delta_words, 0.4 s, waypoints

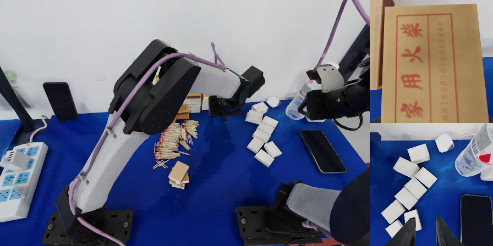R 329 376 339, -7 84 54, 99 1 11, 20. L 129 522 468, -5 84 54, 100 1 9, 35. Camera 546, 1 79 61, 100 -1 0

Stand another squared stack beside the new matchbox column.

R tipaway 0 L right 2 down 6 tipaway 0 open 18
